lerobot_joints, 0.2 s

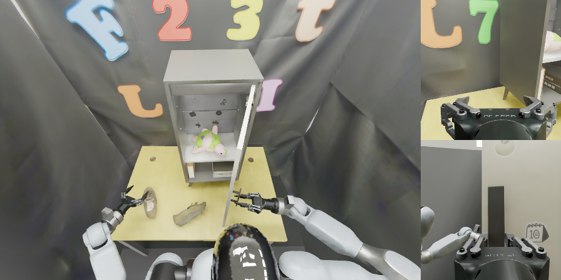R joints -24 0 -30 130 84 20 -46, 281 -56 498, 9 98 17, 100 -9 0, 30. L joints 95 -58 -89 -110 -28 33 59, 423 474 339, 91 -33 -25, -35 -94 0, 102. Camera -40 72 1266, 67 -1 -74, -1 -100 0
{"right_j1.pos": -24.5, "right_j2.pos": 0.1, "right_j3.pos": -30.1, "right_j4.pos": 130.2, "right_j5.pos": 84.3, "right_j6.pos": 20.5, "right_j7.pos": -46.4, "right_grip.pos": 30, "left_j1.pos": 94.5, "left_j2.pos": -58.3, "left_j3.pos": -89.2, "left_j4.pos": -110.0, "left_j5.pos": -28.4, "left_j6.pos": 33.3, "left_j7.pos": 59.4, "left_grip.pos": 100}

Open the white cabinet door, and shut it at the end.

{"right_j1.pos": -24.3, "right_j2.pos": -3.1, "right_j3.pos": -29.9, "right_j4.pos": 125.4, "right_j5.pos": 88.5, "right_j6.pos": 21.1, "right_j7.pos": -56.8, "right_grip.pos": 0, "left_j1.pos": 94.5, "left_j2.pos": -58.3, "left_j3.pos": -89.2, "left_j4.pos": -110.0, "left_j5.pos": -28.4, "left_j6.pos": 33.3, "left_j7.pos": 59.4, "left_grip.pos": 100}
